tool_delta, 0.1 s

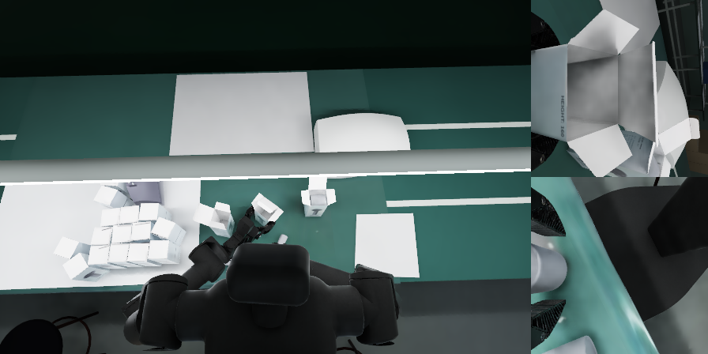R 11 1334 101, -5 99 -11, -90 1 43, 71. L 3 1250 329, 58 43 69, 76 0 -65, 68. Camera 1362, 0 93 36, 100 0 0

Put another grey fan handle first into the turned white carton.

R500500500500500500501 L500500500500500500497
